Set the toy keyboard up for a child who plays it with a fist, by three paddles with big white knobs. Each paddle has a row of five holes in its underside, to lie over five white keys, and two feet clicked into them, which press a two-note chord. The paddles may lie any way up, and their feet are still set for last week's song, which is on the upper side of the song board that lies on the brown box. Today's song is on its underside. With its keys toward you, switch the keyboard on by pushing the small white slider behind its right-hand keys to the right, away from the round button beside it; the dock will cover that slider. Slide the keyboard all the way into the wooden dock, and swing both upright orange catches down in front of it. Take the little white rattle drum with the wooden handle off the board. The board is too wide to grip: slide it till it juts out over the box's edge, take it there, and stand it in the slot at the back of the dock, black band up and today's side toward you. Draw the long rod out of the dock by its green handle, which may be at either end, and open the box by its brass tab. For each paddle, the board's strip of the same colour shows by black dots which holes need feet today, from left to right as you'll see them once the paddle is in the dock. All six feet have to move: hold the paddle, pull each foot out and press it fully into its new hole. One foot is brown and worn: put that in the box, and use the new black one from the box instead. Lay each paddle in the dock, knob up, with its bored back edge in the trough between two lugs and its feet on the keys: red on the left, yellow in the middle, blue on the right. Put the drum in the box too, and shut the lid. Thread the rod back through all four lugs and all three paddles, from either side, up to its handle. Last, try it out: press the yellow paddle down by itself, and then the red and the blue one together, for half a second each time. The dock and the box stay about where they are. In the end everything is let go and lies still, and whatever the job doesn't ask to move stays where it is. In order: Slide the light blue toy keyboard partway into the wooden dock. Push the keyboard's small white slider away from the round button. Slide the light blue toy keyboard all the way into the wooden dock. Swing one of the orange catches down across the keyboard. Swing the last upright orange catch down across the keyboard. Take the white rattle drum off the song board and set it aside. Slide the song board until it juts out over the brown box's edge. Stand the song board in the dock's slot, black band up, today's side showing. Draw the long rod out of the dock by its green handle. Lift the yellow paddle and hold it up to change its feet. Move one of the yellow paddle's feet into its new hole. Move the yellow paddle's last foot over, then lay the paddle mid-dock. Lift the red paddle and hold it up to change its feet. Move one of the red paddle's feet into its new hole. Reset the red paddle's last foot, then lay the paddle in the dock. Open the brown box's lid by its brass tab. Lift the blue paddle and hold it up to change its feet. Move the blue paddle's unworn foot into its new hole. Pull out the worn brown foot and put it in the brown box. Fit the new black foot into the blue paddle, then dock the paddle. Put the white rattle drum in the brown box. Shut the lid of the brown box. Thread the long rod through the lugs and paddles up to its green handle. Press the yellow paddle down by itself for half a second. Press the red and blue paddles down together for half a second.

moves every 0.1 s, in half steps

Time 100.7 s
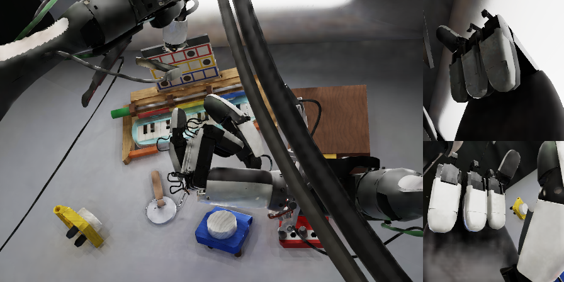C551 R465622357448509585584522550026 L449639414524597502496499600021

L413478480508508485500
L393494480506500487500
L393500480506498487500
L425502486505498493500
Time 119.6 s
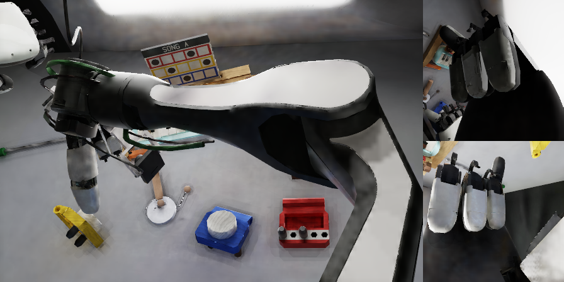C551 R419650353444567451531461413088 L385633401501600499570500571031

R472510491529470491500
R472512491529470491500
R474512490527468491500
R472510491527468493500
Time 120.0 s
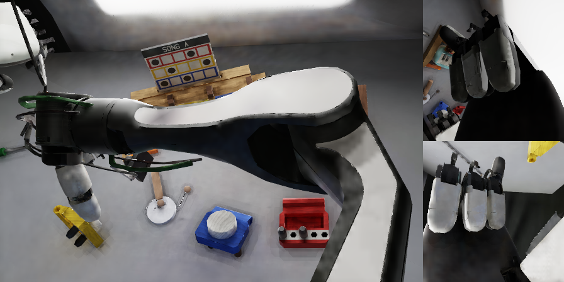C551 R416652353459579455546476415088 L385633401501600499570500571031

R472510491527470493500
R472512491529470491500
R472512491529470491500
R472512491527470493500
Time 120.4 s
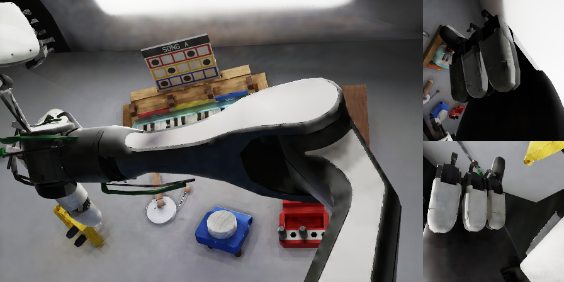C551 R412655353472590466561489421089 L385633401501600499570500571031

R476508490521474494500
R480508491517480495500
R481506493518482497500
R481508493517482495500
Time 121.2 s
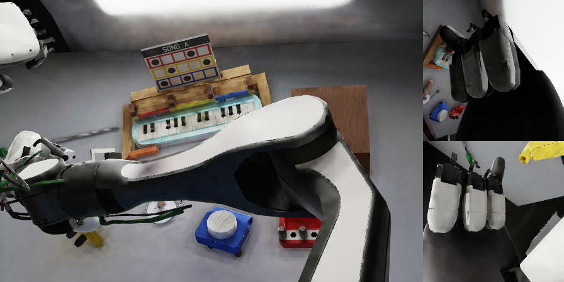C551 R407657352483597480575499434089 L385633401501600499570500571031

R495498497
R495500497
R495500497
hold
hold
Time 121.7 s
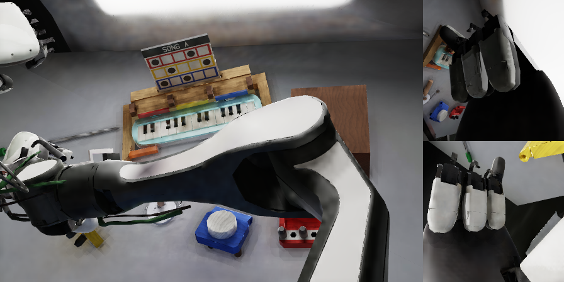C551 R406657351483597480576500435089 L385633401501600499570500571031

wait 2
R498518498
R495532497
R495534495
R495528497
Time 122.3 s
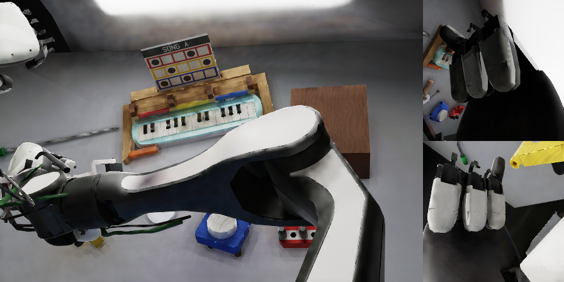C551 R406662350484597480576499435089 L385633401501600499570500571031

R494520499
R496518501
R496518499
R498516498
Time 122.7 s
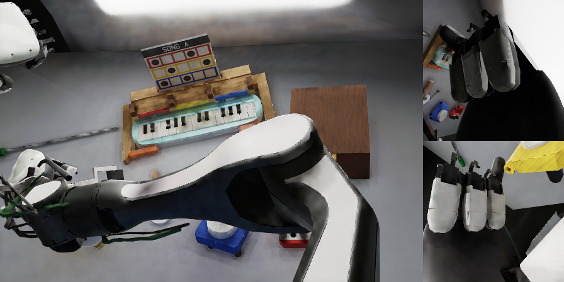C551 R405665350484597480576499435089 L385633401501600499570500571031

R498514500
R498512500
R498512500
R498506500500500500460
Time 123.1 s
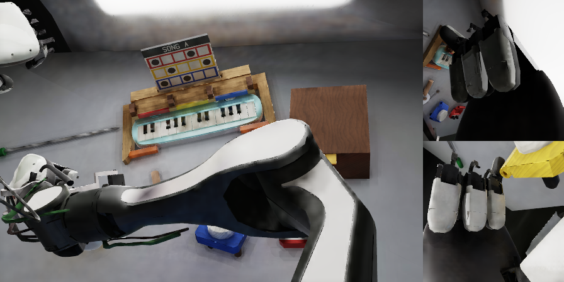C551 R404668349484597480576500435085 L385633401501600499570500571031

R498502500500500500460
R500500502500500500460
R500500502500502500460
R500500502500502500460
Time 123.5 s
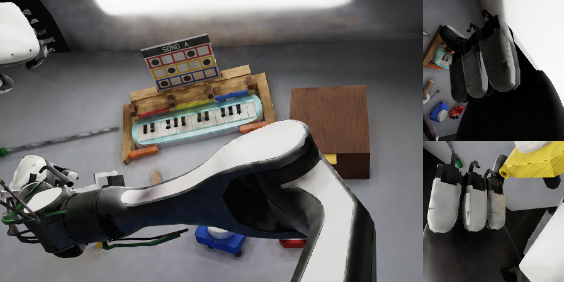C551 R404668349484597480576500435073 L385633401501600499570500571031

R500500502500500500460
hold
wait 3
R507476507 L530498495490498491531
R512454510 L559496488483498483531
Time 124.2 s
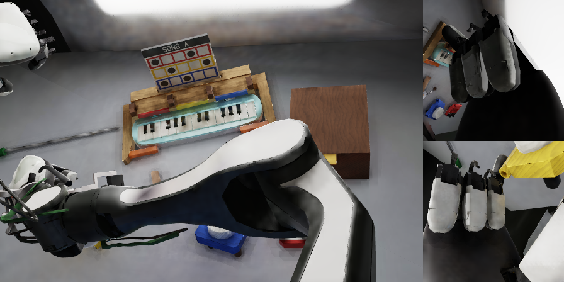C551 R404667349485597479577498436073 L387633400505600495568501573043

R510446510502502502490 L564492493487502484524
R517456517509496490490 L571494490485504484514
R525472516510490478490 L575494485481502483509
R520482509505492481490 L565494489483502485507
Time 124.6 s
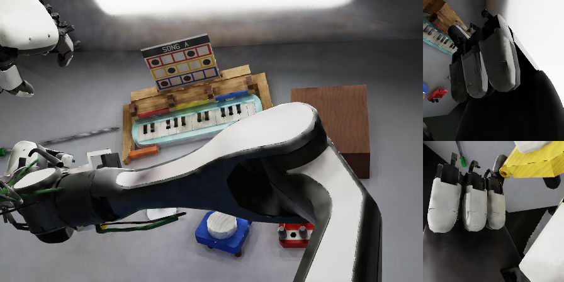C551 R408660352493598484579495438073 L398632397516597484568501573056

R520482509505492481490 L569494488485502484506
R525480514508488478490 L575494485481500481505
R522482512509490480490 L567494489483502483505
R524482512509490480490 L569494488483502483505
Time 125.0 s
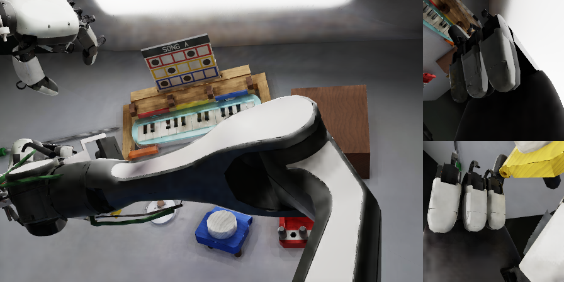C551 R413657354511599489582485445073 L411631394529591471568502574058

R529482513510488478490 L575494485481500481505
R524484512507492483490 L567494487485502484500
R527484514509492480490 L569496486483502485500
R529482517510488476490 L572496484481500481500
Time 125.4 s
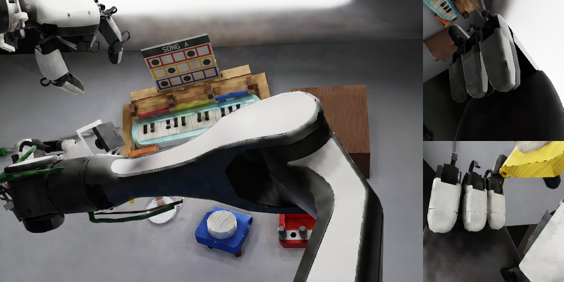C551 R418655357528596497583475450073 L424630391540582460567503574058

R525482514509490480490 L565498487483502485500
R527482514509492480490 L566498485483502483500
R531482515510488476490 L573498486481500481500
R527484514509490480490 L565500487483500485500
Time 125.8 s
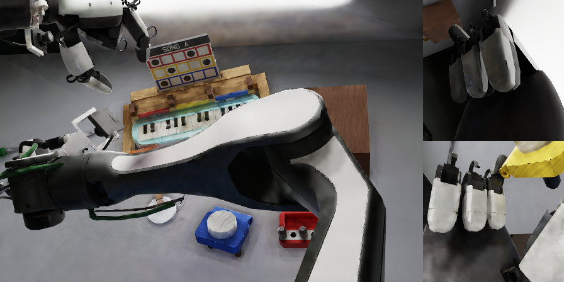C551 R424653360542590506582465455073 L436629388550571450568504573058

R527486514509492480490 L567500487483500485500
R531484515510488476490 L572498484479500481500
R528486511507490479490 L564498485483500485500
R533486513508490476490 L537502492491500493500
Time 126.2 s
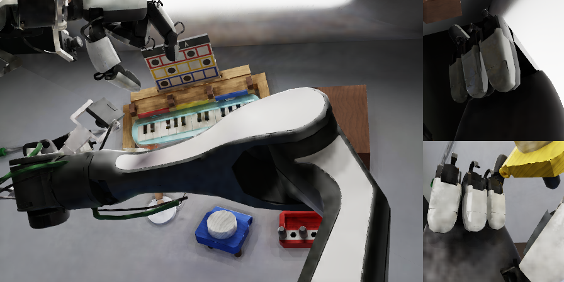C551 R429651362555582514579454459073 L448628385557559443568505573058

R538480520513486469490 L516504497
R542478521515484467490 L504502501
R544480521515484467490
R546482521514484465490
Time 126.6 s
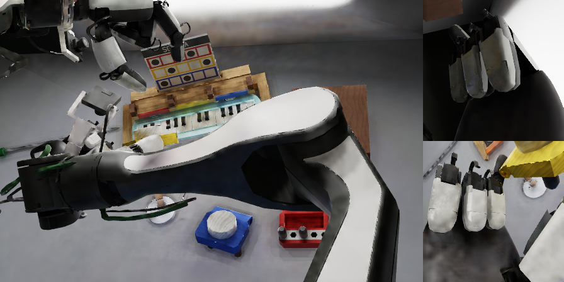C551 R436647366568568528573442463073 L449628385557558442568506573058

R546482521514486465490
R546482521513486467490
R546482521513484467490
R531488513509492480490
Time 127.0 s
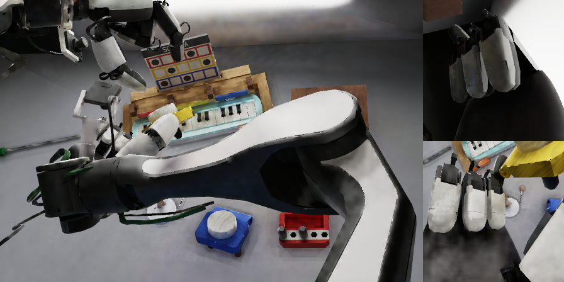C551 R445644371578546542561429465073 L449628385558558442568506573058

R530488511509494482490
R526486512510490478490
R526486512509490480490
R520490509506494489490
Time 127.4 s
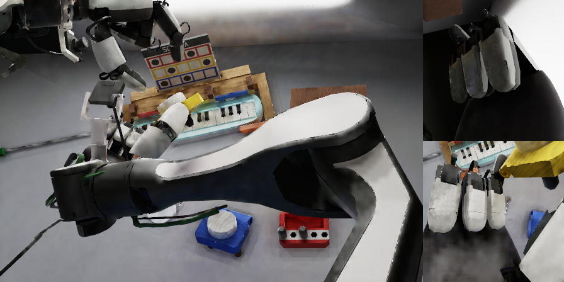C551 R448642372580534548554424464073 L449628385558558442568506573058

R517492507505496491490
R515490508506494489490
R515490508506494487490
R515490508506494489490
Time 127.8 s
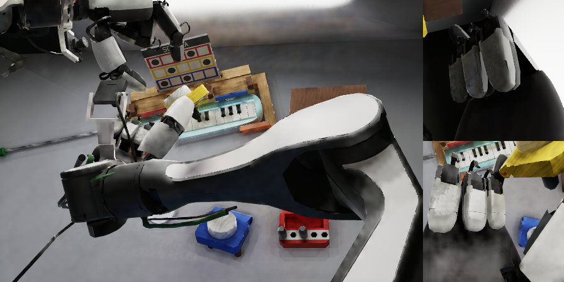C551 R452641374581526553549421464073 L449628385558558442568506573058

R515492506504496489490
R515490506506496489490
R511492504505496491490
R507494503
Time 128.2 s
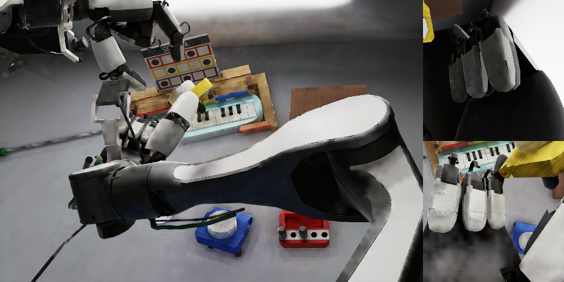C551 R454640375581520555545419463073 L449628385558558442568506573058

R502496502
hold
hold
R500496500
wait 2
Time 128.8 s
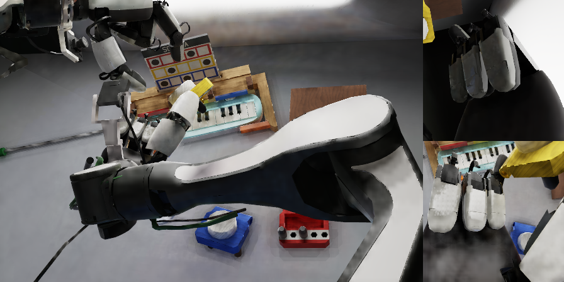C551 R454640375581520556545419463073 L449628385558558442568506573058

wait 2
L512510488
L521518478500502500500
L524520474
L522518474
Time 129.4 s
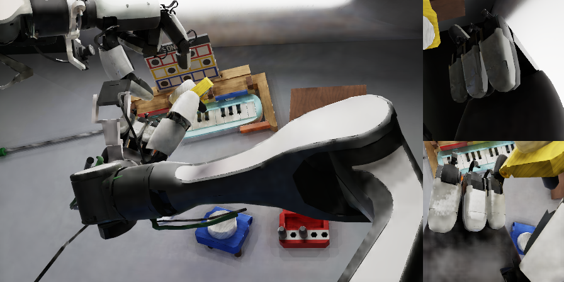C551 R454640375581519556545419463073 L451631383558558443568506574058

L519514481500504500500
L516512485
L514510487
L514508487
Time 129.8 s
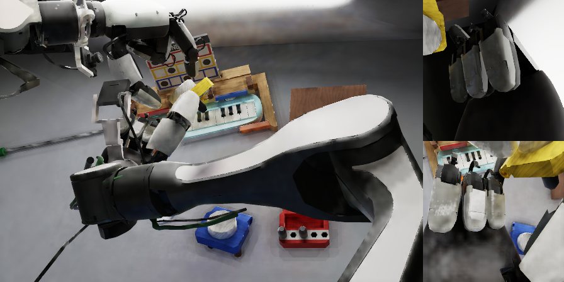C551 R454640375581519556545419463073 L454633381557558442568506573058

L514508485
L512508488
L510506488
L507502493500502500460
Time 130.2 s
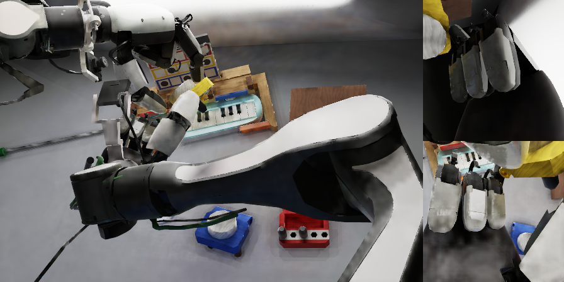C551 R454640375581519556545419463073 L455634379557558442568506573055

L505500495500502500460
L504500497500502500460
L502500498500500500462
L503500495500502500462
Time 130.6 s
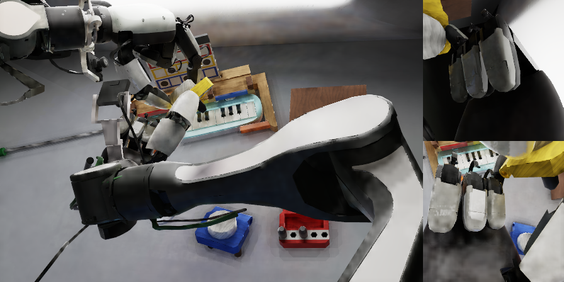C551 R454640375581519556545419463073 L456634379557558442568505573042

L504500497500502500462
hold
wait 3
R500500500500500502525
R500500500500500502525
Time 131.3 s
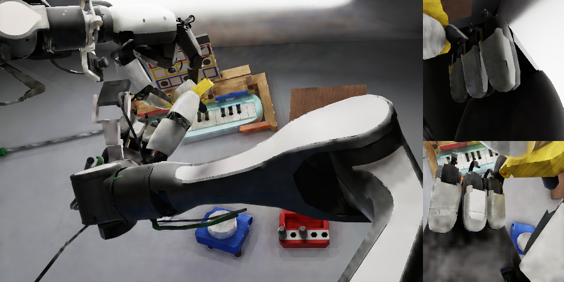C551 R454640375581519556545419463077 L456635379556559442569505572042

R500500500500500500520
R500502500498500500511
R500502498498500500508
R500500500500500500506
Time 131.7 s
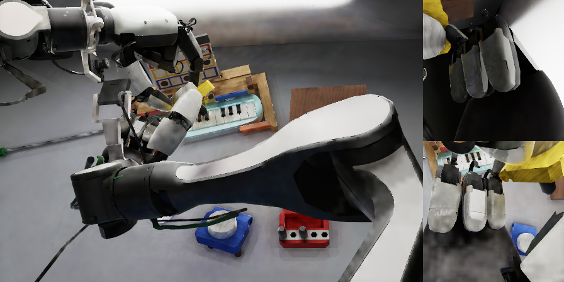C551 R454640375581519556545419463087 L456635378556559441569506572042

R498500500500500500505
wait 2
R488496492
R480494487
R475494486
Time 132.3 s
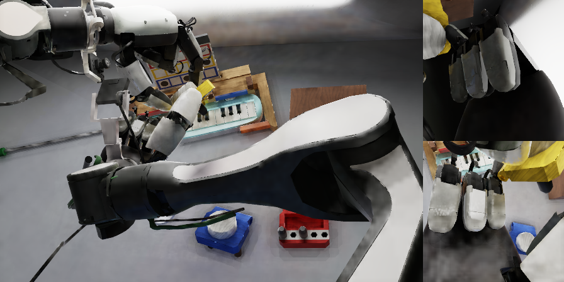C551 R454639374582518555544419462088 L456635379556559441569506572042

R471496485
R476498488
R482498489
R484498491500498502500
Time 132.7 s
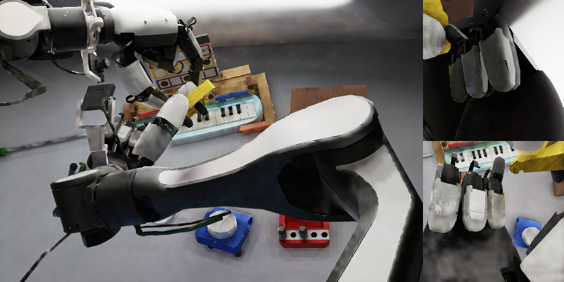C551 R450638372581519555545419463088 L456635379556559441569506572042

R484498491
R486496490
R488498492
R491498495
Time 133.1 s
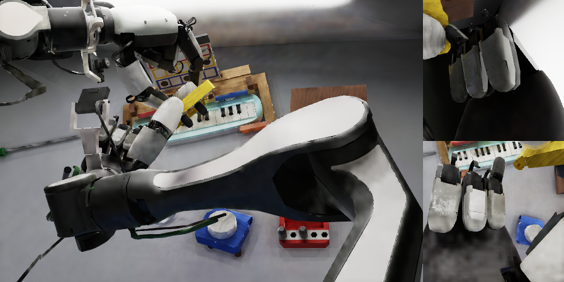C551 R448638371581520556545419463088 L456635379556559441569506572042

R496500499
hold
hold
R500492478505488493460
R503484459510474488460
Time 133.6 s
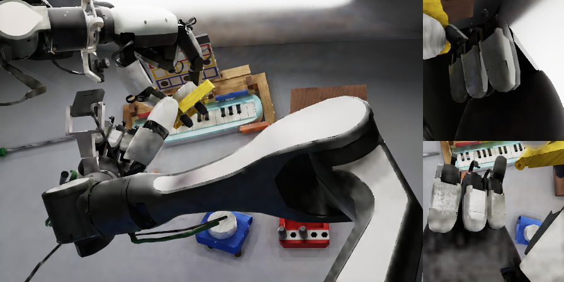C551 R446636369577516561546419463073 L456635379556559441569506572042

R500484443512466486460
R504486440511468484468
R502482443513468484480 L493494483490512504490
R499480443514468485491 L488486466481524509490
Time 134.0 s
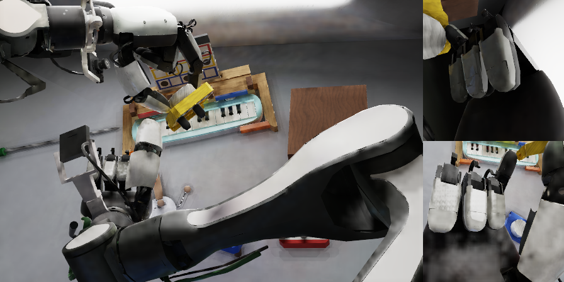C551 R444632357562502579545417467034 L455634376552557436573510568042

R500482443514468487500 L487484460478530512490
R500480443514468485500 L491484459477532510490
R500480443512466486500 L494484454475534510490
R500480443512466486500 L494482452475534510490
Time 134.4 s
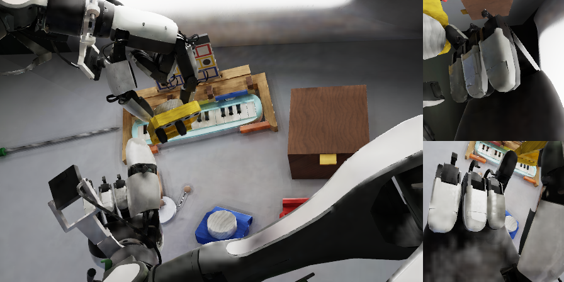C551 R443628346541488591545416469034 L452631367533548418584526548042

R500480443514468485500 L496482452475534510490
R503482445512470486500 L497484456477532510490
R504490467507482493500 L501492471485520507490
R506490473507484493500 L502492475487518504490
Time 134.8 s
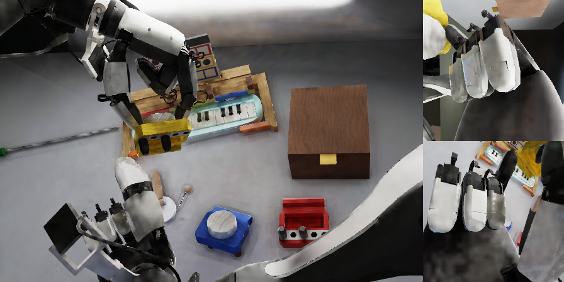C551 R442624337522479595544415471034 L451628360515538409589536529042

R501488471509480490500 L498492474487520506490
R501492469507482491500 L497492472487520506490
R502494477503488495500 L501494480490514504490
R504498489502494498500 L501496482490512504490
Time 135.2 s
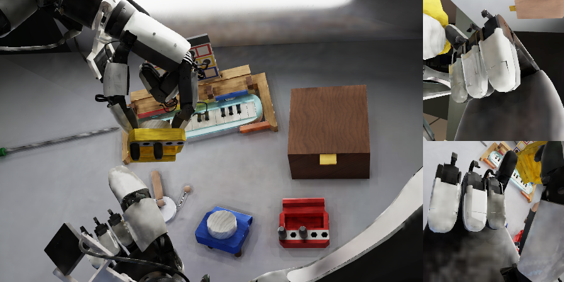C551 R442623333512474596543414472034 L450627356504531405590540517042

R504500497 L497496484490512504490
L497496482490512504490
L497498482492512503490
L497498484493512505490
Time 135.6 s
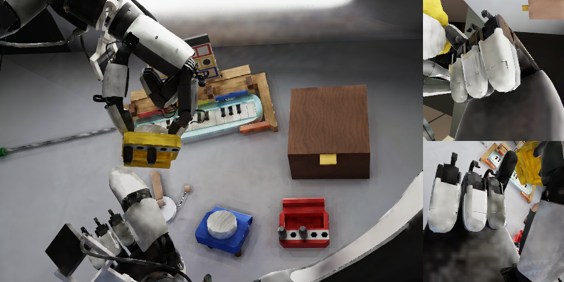C551 R442622333511474596543414471034 L450626353496526403590543508042

L497498484491512506490
L498500488492508503490
L501500492
L499502496
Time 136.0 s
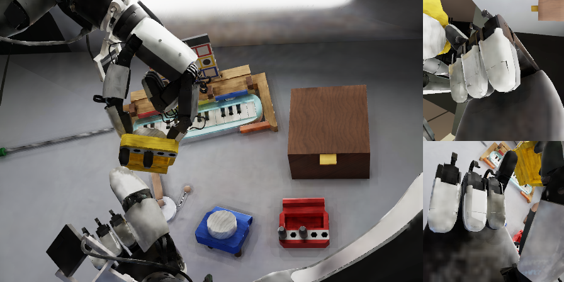C551 R442623333511474596543414472034 L450626351492522403590544503042

hold
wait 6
R502500512
R504500524
R505498528
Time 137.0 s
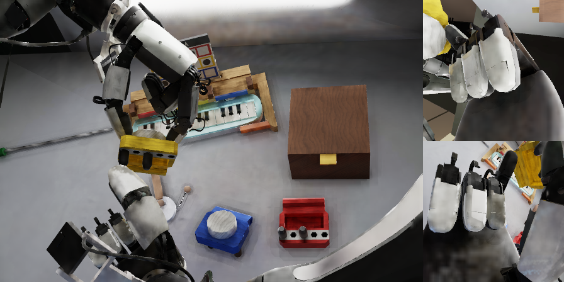C551 R442623333509474596543414473034 L449626351492522403590545502042

R506498523
R505498517
R501496518
R503496520
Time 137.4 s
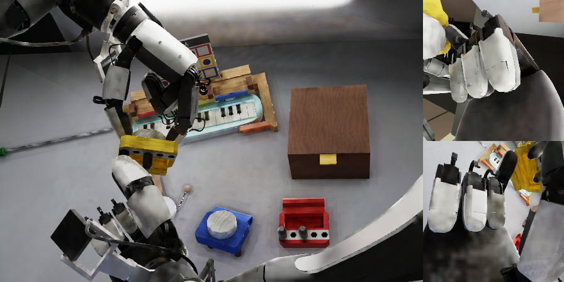C551 R442622337510474596543414472034 L449626351492522403590545502042

R504494522
R503496516
R502496514
R502498512
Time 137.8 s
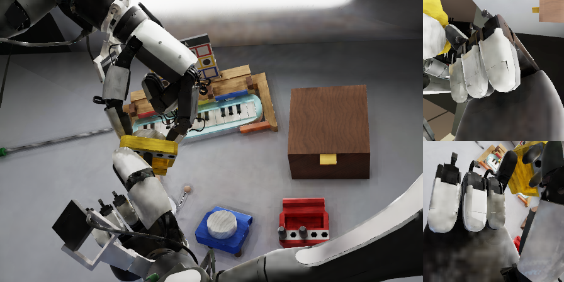C551 R442622339510474596543414472034 L449626351492522403590545502042

R502498510502502500468
R503498508502502500468
R501498504500500500482
R501500504500500500495
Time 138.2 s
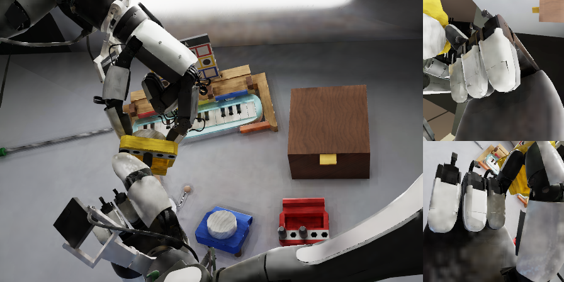C551 R443622340510474596543414472009 L449626351492522403590544502042

R501498504500500500495
R501498504500502500495
R501498504
hold
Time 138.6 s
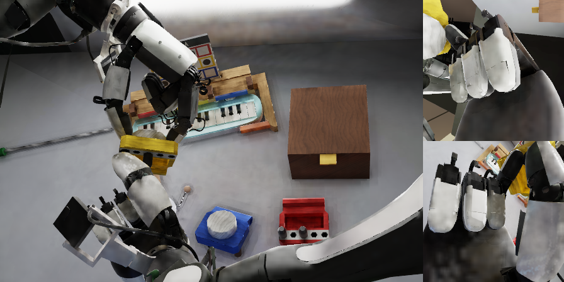C551 R443622340510474596543414472009 L449626351492522403590544503042

hold
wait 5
R498502486500498502495
R494504475
R492504475
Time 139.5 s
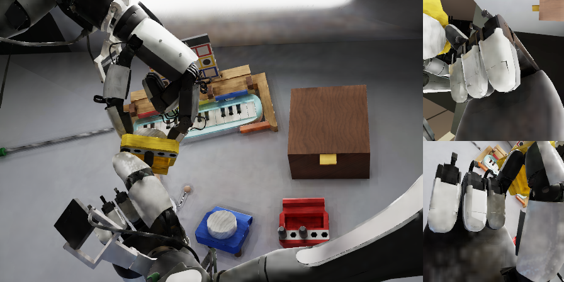C551 R443621340511472595542415470009 L450625351492521403590544502042

R494508475
R491510471 L499502504
R491510469496496501495 L499502504
R490512467500494500495 L497502507
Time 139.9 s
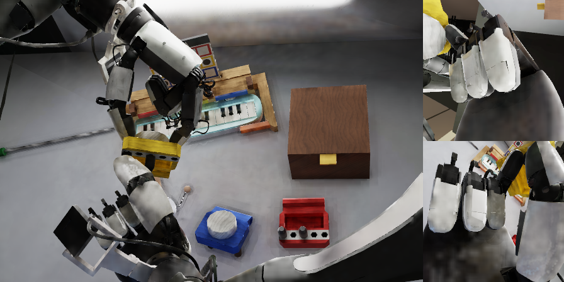C551 R444621338513470594541415467009 L451625349490520402590544500042

R490514463502492500495 L493502507
R490516463504492499495 L493502509
R491508473506496501496
R493504485 L507494493
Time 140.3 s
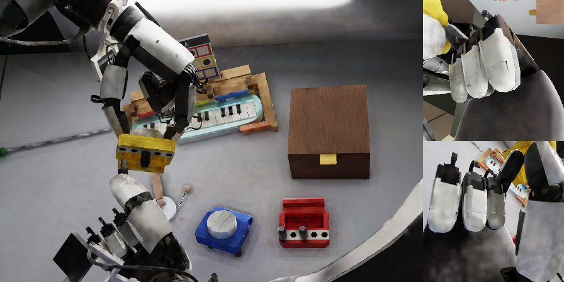C551 R443623333510466593542416465008 L449626352493522403589545504042

R494504491 L509496492
R497504494 L505498495
R497504494 L503500495
R497504494
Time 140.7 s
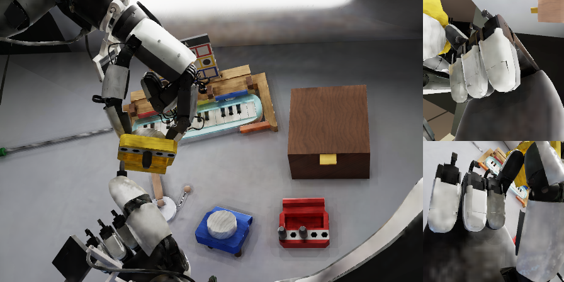C551 R442623333510466593542416465008 L449626351492522403590545503042

R497502496
hold
hold
R509502503490502502496
R517504505484504501496
